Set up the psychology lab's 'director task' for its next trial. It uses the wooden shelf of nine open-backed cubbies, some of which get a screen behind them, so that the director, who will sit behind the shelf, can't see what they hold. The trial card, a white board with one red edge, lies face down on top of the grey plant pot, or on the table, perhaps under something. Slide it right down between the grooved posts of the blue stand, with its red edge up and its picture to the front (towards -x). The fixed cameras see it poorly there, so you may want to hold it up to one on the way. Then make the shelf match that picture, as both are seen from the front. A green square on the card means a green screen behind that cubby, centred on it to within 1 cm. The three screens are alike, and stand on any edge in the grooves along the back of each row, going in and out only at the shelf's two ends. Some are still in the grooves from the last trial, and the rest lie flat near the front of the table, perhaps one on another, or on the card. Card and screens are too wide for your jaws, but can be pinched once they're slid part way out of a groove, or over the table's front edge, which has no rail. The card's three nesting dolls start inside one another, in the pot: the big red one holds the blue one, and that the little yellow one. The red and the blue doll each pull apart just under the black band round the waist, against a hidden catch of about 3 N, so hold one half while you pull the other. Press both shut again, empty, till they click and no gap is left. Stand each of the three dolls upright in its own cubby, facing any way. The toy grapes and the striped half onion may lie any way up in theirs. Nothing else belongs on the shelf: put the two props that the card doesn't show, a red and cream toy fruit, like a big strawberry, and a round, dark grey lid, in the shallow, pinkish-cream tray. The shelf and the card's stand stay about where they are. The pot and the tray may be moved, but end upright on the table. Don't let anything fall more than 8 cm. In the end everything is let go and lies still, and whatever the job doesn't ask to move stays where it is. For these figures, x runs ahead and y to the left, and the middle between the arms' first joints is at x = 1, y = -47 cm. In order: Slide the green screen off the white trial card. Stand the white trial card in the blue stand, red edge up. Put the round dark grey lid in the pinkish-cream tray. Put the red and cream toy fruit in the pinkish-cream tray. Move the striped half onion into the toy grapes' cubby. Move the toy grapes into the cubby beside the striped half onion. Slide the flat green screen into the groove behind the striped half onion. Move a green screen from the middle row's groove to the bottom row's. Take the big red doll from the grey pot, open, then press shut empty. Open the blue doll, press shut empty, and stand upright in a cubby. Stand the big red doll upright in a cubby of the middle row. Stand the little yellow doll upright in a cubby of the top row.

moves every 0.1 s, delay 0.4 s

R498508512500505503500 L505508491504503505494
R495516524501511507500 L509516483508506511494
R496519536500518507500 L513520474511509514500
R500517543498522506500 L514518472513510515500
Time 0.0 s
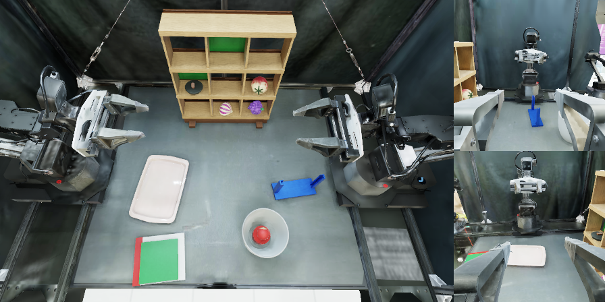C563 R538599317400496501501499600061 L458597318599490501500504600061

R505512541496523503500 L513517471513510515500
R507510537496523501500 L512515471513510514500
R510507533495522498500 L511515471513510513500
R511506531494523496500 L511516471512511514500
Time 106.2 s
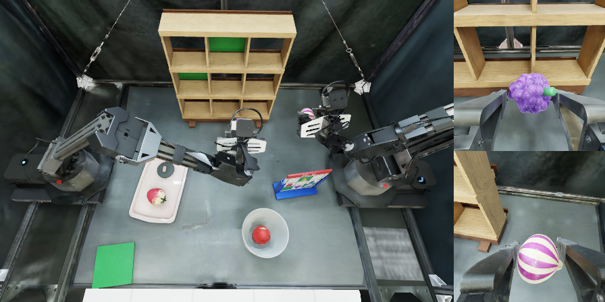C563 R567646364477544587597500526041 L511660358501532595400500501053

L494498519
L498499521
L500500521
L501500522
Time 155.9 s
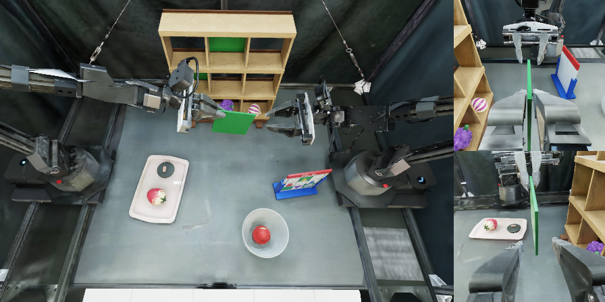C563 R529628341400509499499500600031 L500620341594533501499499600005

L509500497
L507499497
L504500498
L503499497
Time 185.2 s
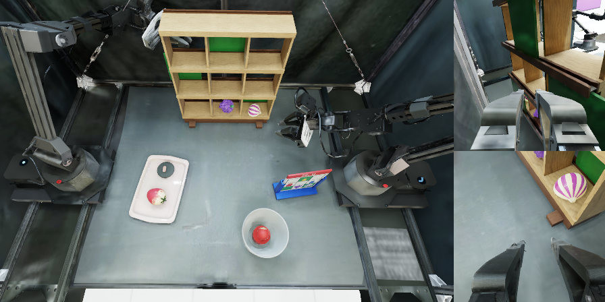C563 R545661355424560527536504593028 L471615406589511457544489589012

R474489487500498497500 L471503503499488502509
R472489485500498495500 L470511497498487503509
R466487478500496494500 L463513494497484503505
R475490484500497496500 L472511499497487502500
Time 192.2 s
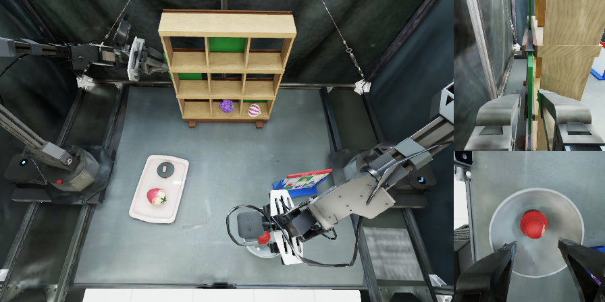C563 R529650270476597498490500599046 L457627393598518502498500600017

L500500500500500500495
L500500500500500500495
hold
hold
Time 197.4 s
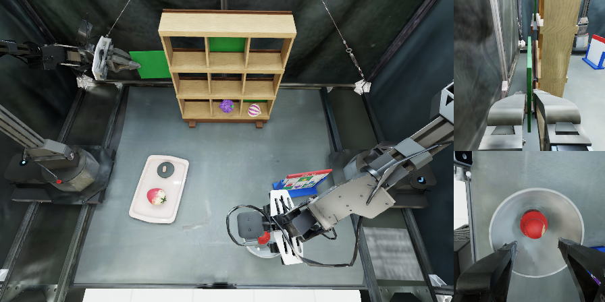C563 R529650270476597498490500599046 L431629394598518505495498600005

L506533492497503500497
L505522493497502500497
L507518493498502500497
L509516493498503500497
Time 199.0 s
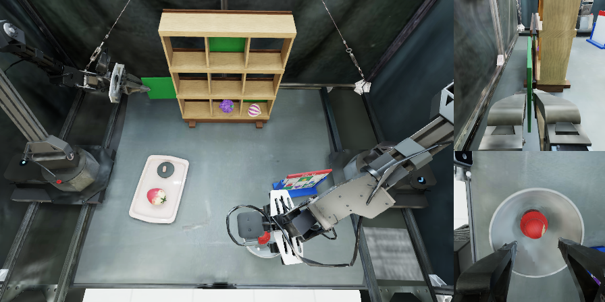C563 R529650270476597498490500599046 L431654394598520505495499600005

L507502491498504500497
L506501492499503499497
L504500495
L502501497
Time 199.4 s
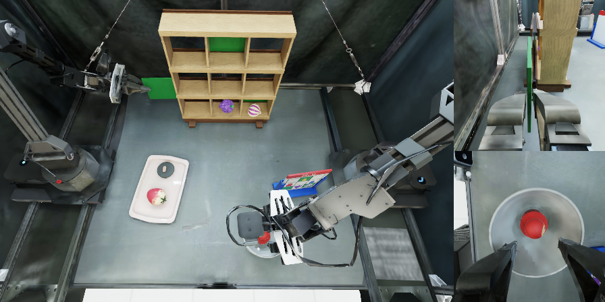C563 R529650270476597498490500599046 L431655394598520505495499600005

hold
hold
hold
hold
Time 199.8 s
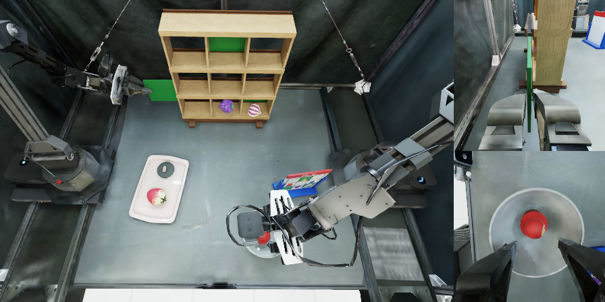C563 R529650270476597498490500599046 L433655392598519502498500600005

L500499500500501501497
L501499499
L505499499
L507498501
L509498501
L509498501
L505498502
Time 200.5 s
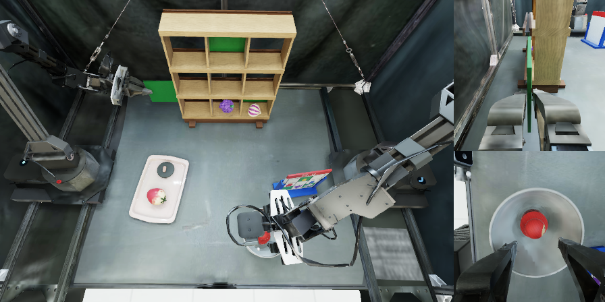C563 R529650270476597498490500599046 L433655392598519501499500600005

L505498502
L506498502
L505498502
L506498501
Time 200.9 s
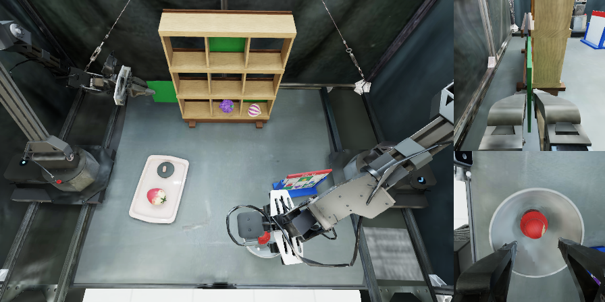C563 R529650270476597498490500599046 L436655391598519500500500600005

L509498501
L508498500
L505498499
L502498499
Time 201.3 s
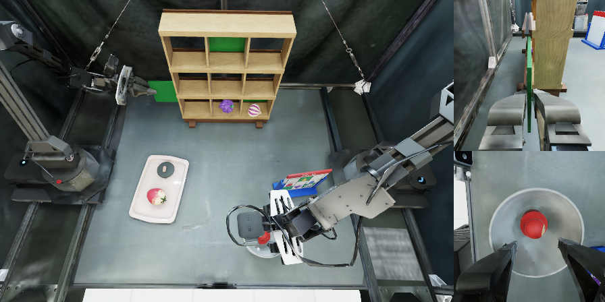C563 R529650270476597498490500599046 L437655392598520501499500600005

L502498499
L502498499
L502498499
L502498499
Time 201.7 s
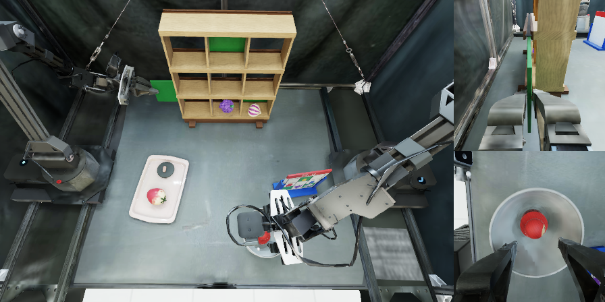C563 R529650270476597498490500599046 L439655392598519502498500600005

L501498499
L501498499
hold
hold
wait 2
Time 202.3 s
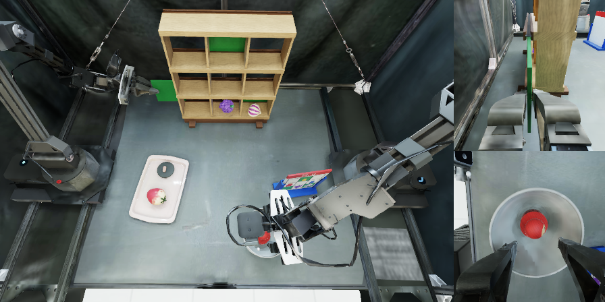C563 R529650270476597498490500599046 L439655392598520502498500600005

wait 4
L506500500500500500508
L512500501
L519500501
L521500502
L523501503501499500508
L523500504
L518500504
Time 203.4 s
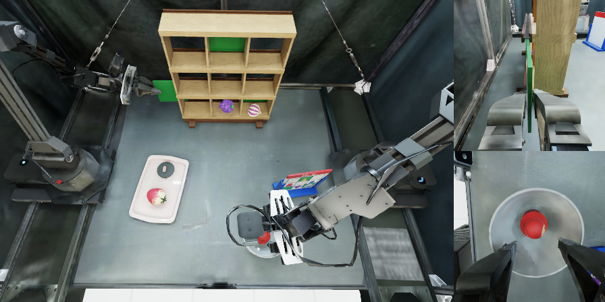C563 R529650270476597498490500599046 L442655392598520501499500600005

L516500502
L514501502
L514502501
L512502502
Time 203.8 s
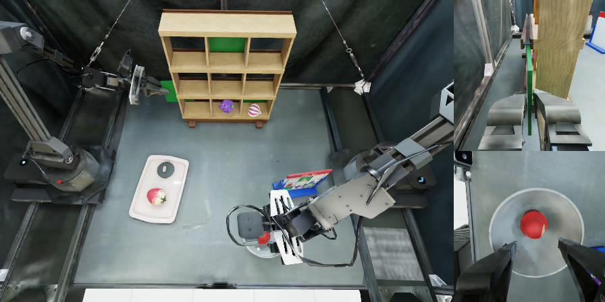C563 R529650270476597498490500599046 L449655392598520501499500600005

L510503502
L509504502
L509504502
L510504502
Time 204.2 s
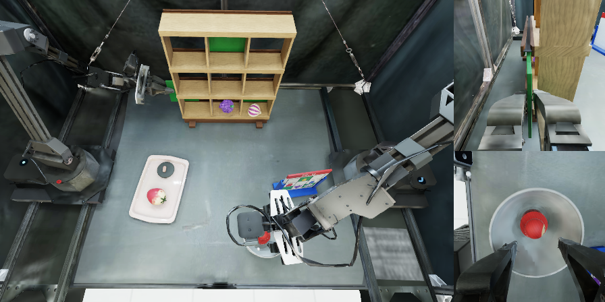C563 R529650270476597498490500599046 L454654392598520502498499600005

L507504501
L504504501
L502504501
L502503502499500501516
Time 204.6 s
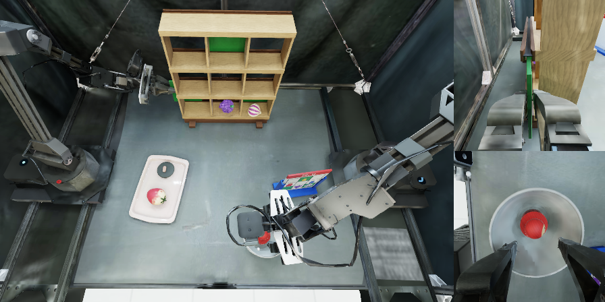C563 R529650270476597498490500599046 L457654392598519502498499600005

L502503502499500501516
L500503502499500501509
L496502507
L496501506
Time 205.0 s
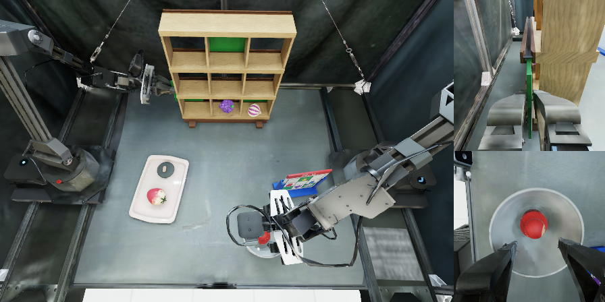C563 R529650270476597498490500599046 L458654392598520501499499600008

L497500504
L498500504
L498499503
L498500502
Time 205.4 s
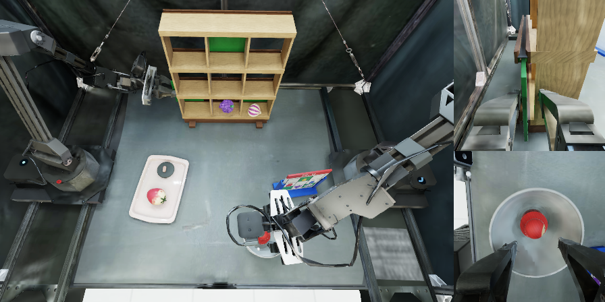C563 R529650270476597498490500599046 L459655391598520499501500600020

hold
hold
hold
hold
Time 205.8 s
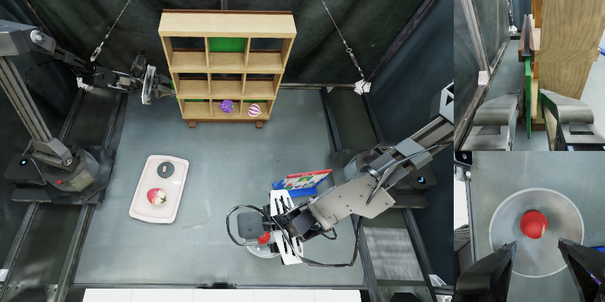C563 R529650270476597498490500599046 L459655392598521500500500600020

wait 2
L492500500
L485500499
L479500500
L477501499
L482510495500502500481
L486519494500504501481
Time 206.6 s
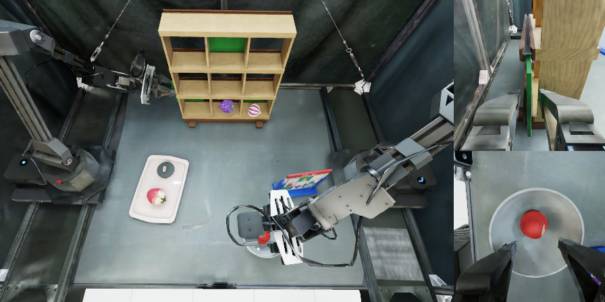C563 R529650270476597498490500599046 L458655392598521500500500600020

L493517493499503501492
L498508496
L504502498
L509501498
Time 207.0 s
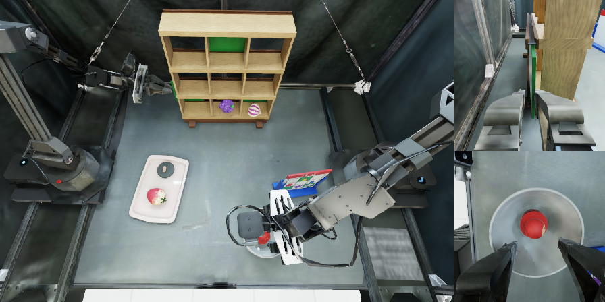C563 R529650270476597498490500599046 L450656393598521500500499600005

L513500498
L515500498
L515500498
L515501498
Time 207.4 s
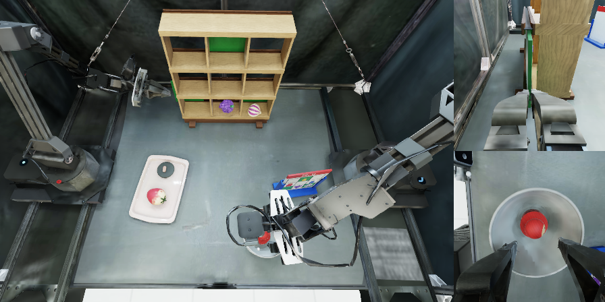C563 R529650270476597498490500599046 L449659393598521499501501600000

L515500497
L513500497
L511500498
L511501498
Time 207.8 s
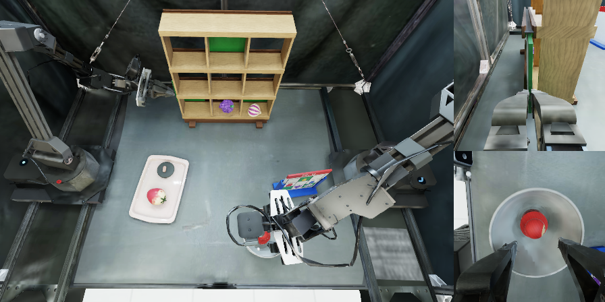C563 R529650270476597498490500599046 L453659393598521499501500600000

L511500499
L512501498
L509500497
L505500498
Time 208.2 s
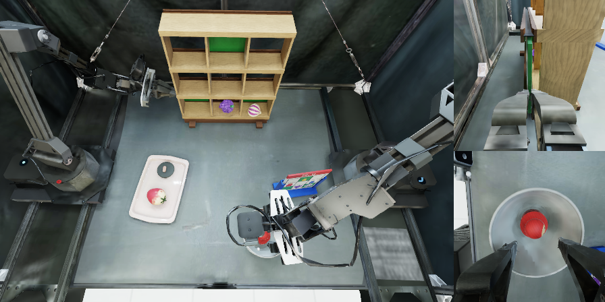C563 R529650270476597498490500599046 L457659393598521499501500600000

L503499498
L503500498
L503499498
L502501498
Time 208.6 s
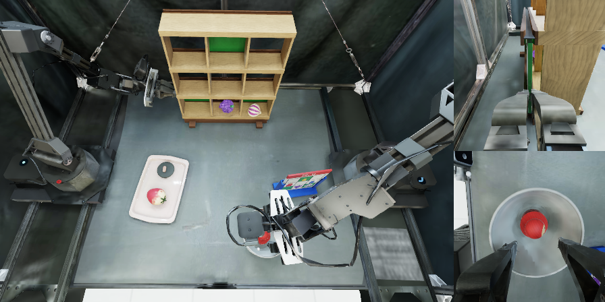C563 R529650270476597498490500599046 L459660393598521499501500600000

L502500498
L502499498
hold
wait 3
R500505500
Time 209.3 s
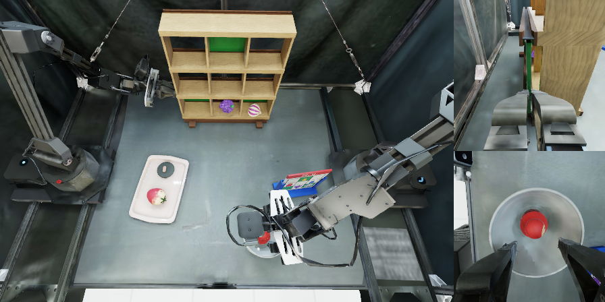C563 R529650270476597498490500599046 L460660392598521498502500600000

R501510502
R500515503
R500518503
R500520503
R500521503
R500521503
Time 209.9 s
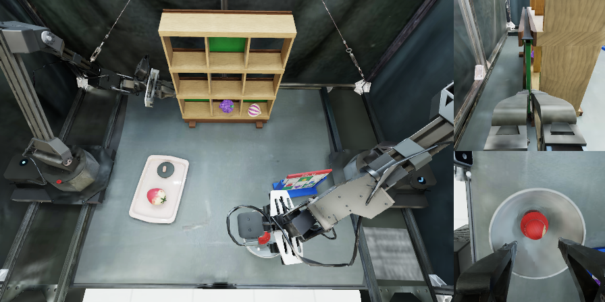C563 R529651270476597497489500599046 L460660392598521498502500600000

R500519502
R500516502
R500513503
R500512503
